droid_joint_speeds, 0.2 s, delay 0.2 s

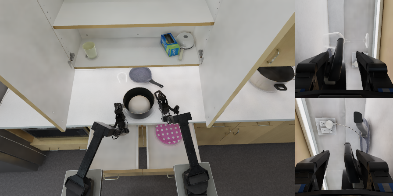R joints 11 65 -3 5 -65 88, 640 -183 103, 100 9 3, 3 1 -100, 49. L joints -31 62 6 -48 -78 -74, 548 140 99, 96 28 1, -1 0 100, 50. Camera -86 -48 1179, 54 -3 -84, -7 -100 -1

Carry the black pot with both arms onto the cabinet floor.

[-0.01, 0.00, 0.01, -0.01, 0.00, 0.00, 0.27, -0.01, 0.00, -0.01, -0.01, 0.01, 0.01, 0.27]
